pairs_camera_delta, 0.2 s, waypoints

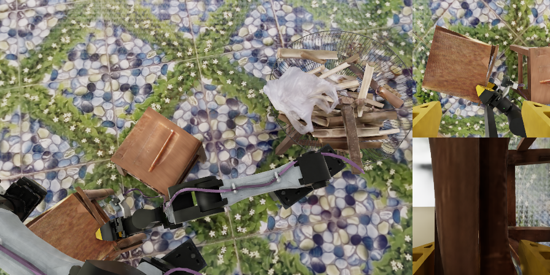R -327 304 1048, -95 29 10, 15 15 98, 58. L -404 150 720, -22 11 97, 59 -78 22, 64. Camera 1348, 0 -28 -96

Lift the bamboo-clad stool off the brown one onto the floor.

R: position x=+1 y=+2 z=+5 rotation rx=+0.6 ry=+1.4 rz=-0.1 grip=-40 | L: position x=-3 y=-1 z=-1 rotation rx=+0.2 ry=-1.4 rz=+0.7 grip=+1
